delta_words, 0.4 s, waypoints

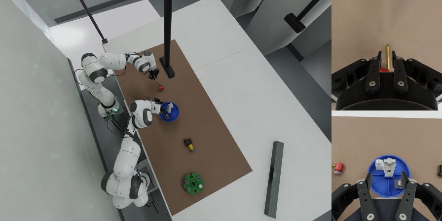R -10 1163 411, 56 77 29, 45 1 -89, 61. L -107 1379 790, 12 99 -10, 70 -2 71, 25. Camera 1453, 0 95 31, 100 0 0

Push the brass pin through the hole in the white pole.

R up 1 near 4 tipright 1 close 1 L right 3 down 3 away 3 tipnear 1 ccw 2 tipright 1 close 1
